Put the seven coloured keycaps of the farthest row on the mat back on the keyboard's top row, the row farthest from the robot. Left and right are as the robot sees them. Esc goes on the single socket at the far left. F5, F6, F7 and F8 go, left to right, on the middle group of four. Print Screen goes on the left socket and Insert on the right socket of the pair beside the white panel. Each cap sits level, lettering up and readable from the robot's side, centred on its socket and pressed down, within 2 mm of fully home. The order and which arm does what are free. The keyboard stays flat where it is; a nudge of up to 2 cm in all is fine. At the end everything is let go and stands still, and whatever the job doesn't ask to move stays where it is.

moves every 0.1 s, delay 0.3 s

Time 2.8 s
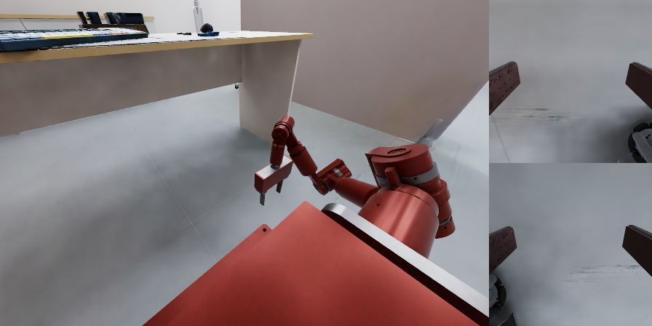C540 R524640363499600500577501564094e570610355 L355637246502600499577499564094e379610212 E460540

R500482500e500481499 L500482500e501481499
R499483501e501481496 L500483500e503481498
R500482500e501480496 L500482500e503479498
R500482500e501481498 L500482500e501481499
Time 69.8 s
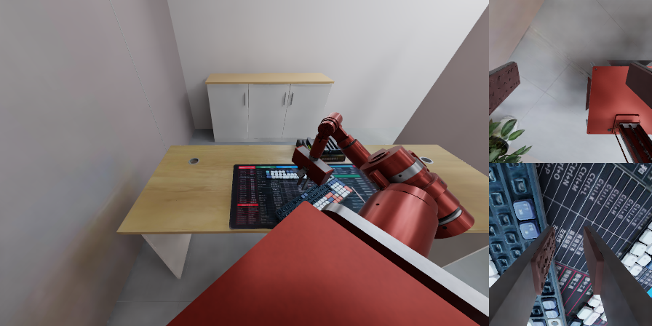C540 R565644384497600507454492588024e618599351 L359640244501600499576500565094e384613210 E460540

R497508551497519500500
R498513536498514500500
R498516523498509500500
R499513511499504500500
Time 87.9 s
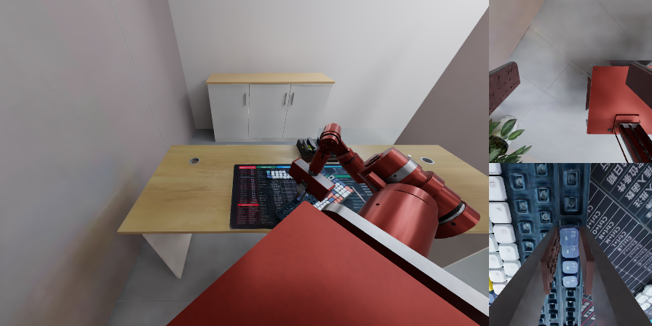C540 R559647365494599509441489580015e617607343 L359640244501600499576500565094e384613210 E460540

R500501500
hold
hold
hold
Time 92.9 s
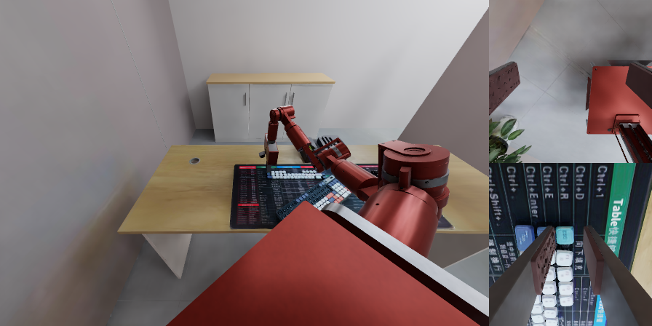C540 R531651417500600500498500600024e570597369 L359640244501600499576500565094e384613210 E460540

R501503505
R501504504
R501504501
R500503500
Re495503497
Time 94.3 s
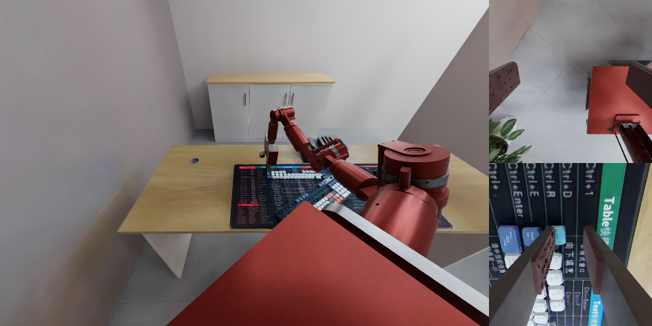C540 R531653420499600499498501600024e568597369 L359640244501600499576500565094e384613210 E460540

R500493502
R500495494
R500498488e500512493
R501502491e498511493
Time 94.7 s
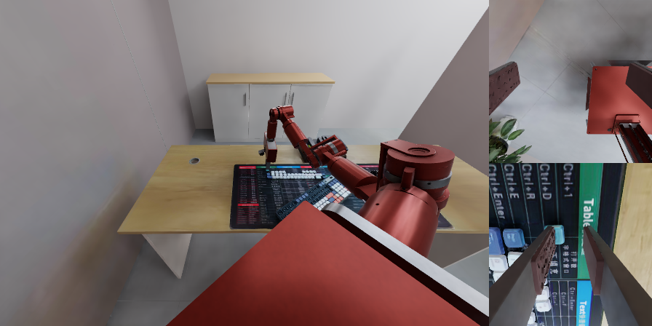C540 R531653424500600500498500600024e566595370 L359640244501600499576500565094e384613210 E460540

R501505495
R500505498
R500506499
R500505500
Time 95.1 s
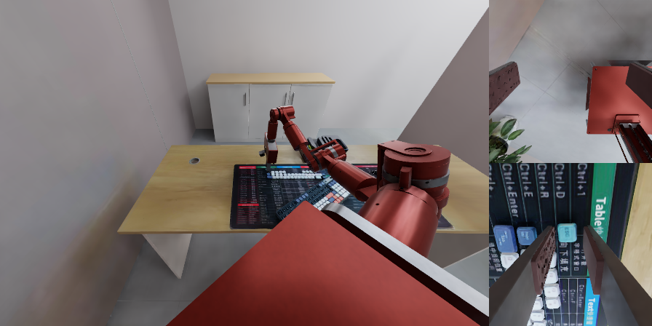C540 R531652421500600500498500600024e566597369 L359640244501600499576500565094e384613210 E460540

R500503500
R500501500500500500477
R500500500500500500477
R500499500500500500486
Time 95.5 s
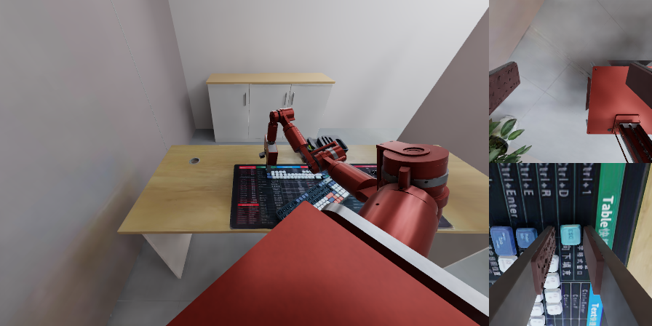C540 R531654421500600500498500600024e566598368 L359640244501600499576500565094e384613210 E460540

R500499500500500500486
R500500500500500500486
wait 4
R499494500
R499489500
R500480494501499500490
R500473488501497500490
R501476474501493500490
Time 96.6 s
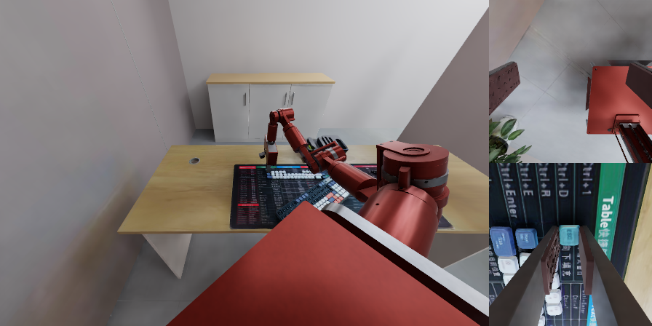C540 R531654421500600500498500600015e566598368 L359640244501600499576500565094e384613210 E460540

R501478463502490500490
R502489452502487501490
R502498445503485501490
R503501439503483500490e513527477
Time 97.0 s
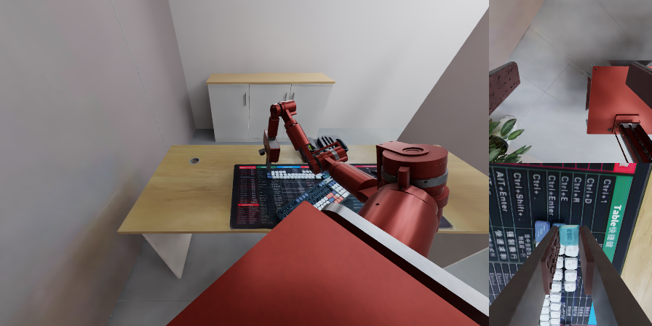C540 R530643412500600502489498599015e568600367 L359640244501600499576500565094e384613210 E460540

R503501436503482500490
R502502438502484501490
R502501441502484501490
R502500450502486501490
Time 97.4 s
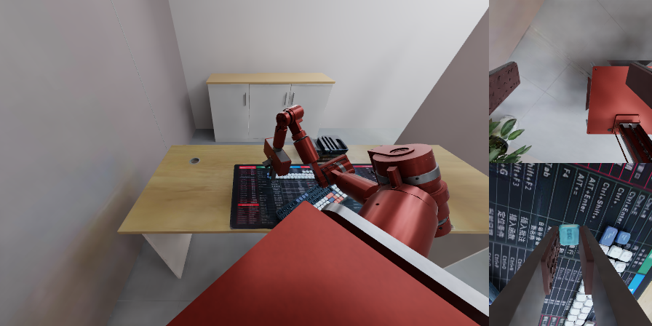C540 R532641388498600507467493594015e575610359 L359640244501600499576500565094e384613210 E460540

R501501458502489501490e508505493
R501503471501493501490e512500499
R501505483500495500490
R500507492
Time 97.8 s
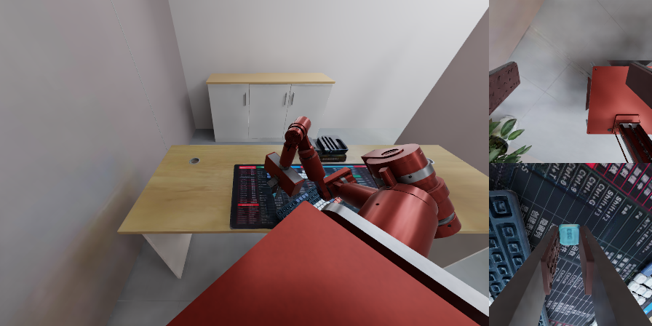C540 R532641364494599509447489584015e577617351 L359640244501600499576500565094e384613210 E460540

R500507498
R501504500e511496504
Re509494505
hold
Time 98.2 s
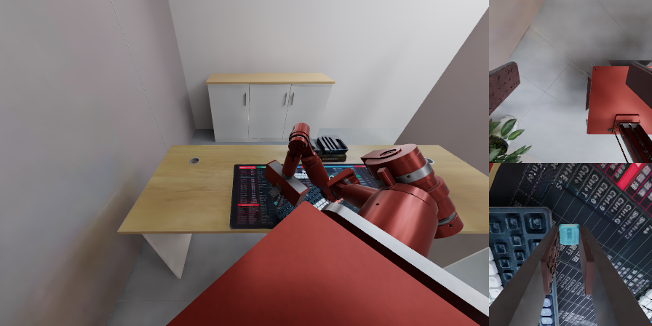C540 R533644357494599509442489581015e580618350 L359640244501600499576500565094e384613210 E460540

hold
hold
B496500500
B491500500
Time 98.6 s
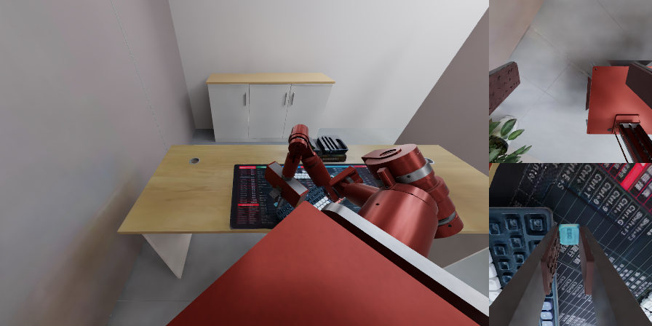C540 R533645357494599509441490580015e582617351 L359640244501600499576500565094e384613210 E460540

B487500500
B485500500
B484500500
B484500500
B484500500
B484500500
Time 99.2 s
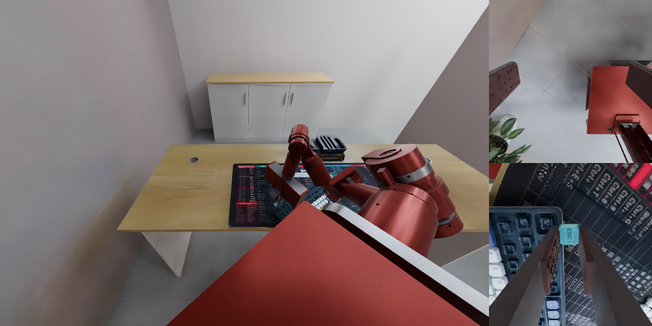C540 R533647356494599509443489581015e582620349 L357642245501600499577500564094e382615212 E460540

B488500500
B493499500
hold
hold
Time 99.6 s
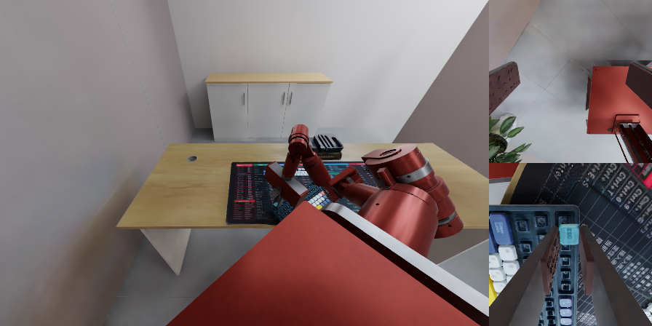C540 R532647355494599509442489581015e581619349 L357642244501600499576500565094e381615211 E460540

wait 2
R498501499
R496503497
R496504497
R497504499e508495505
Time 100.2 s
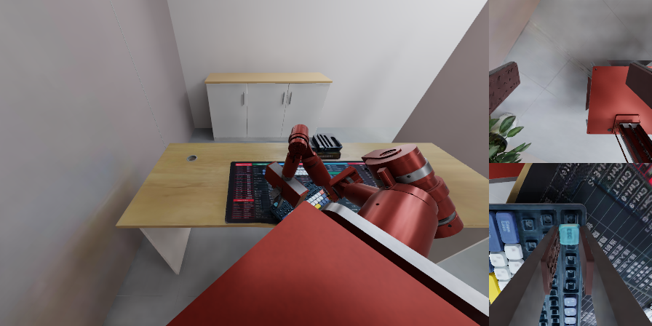C540 R534647356494599509442490581015e583620350 L358642245501600499576500565094e383616211 E460540

R499503500e511493507
R500503501
R500503500
R500503500
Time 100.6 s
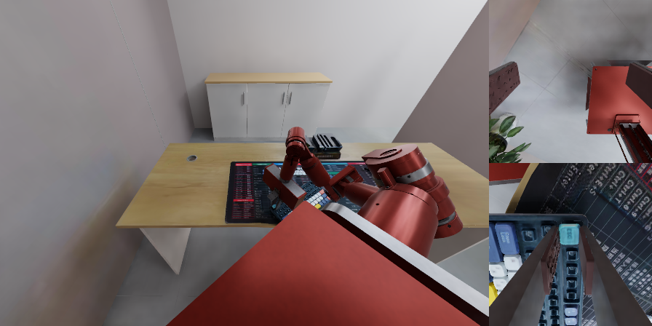C540 R533649355494599509442490581015e584620350 L358642245501600499576500565094e383616211 E460540

R500502501
R500502500e508494505
Re507494505
hold
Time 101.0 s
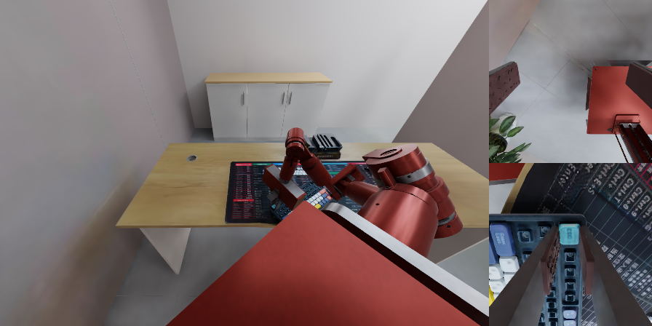C540 R532650355494599509443489581015e585619351 L358642245501600499576500565094e383616211 E460540

hold
hold
R500499501500499500514
R500499500500500500508
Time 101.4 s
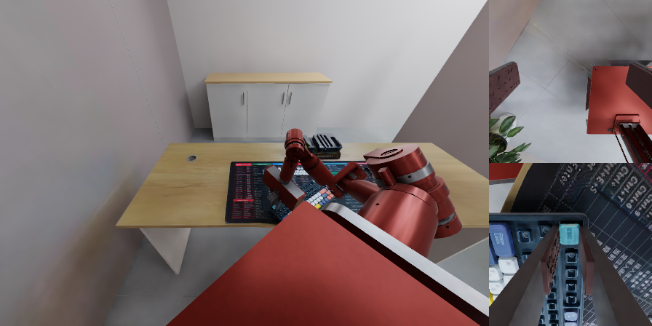C540 R532650357494599509442489581015e586617354 L358641246501600499576500565094e383615212 E460540

hold
hold
hold
hold
hold
